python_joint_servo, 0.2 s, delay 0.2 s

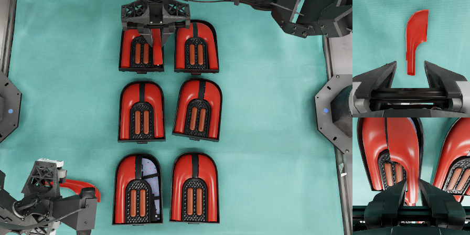R joints -24 43 -32 13 85 61, 166 30 84, -25 1 -97, 6 -100 -2, 19. L joints -47 5 33 12 61 -47, -189 240 70, 23 -4 -97, -97 10 -23, 49. Camera -192 -10 791, 23 -1 -97, 1 -100 1
right.servo_j([-0.424, 0.751, -0.561, 0.233, 1.476, 1.062])
right.gripper.move(0.019)
left.servo_j([-0.828, 0.084, 0.573, 0.210, 1.061, -0.827])
left.gripper.move(0.049)

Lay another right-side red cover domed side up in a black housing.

right.servo_j([-0.428, 0.737, -0.555, 0.236, 1.482, 1.065])
right.gripper.move(0.000)
left.servo_j([-0.838, 0.098, 0.566, 0.221, 1.071, -0.830])
left.gripper.move(0.050)
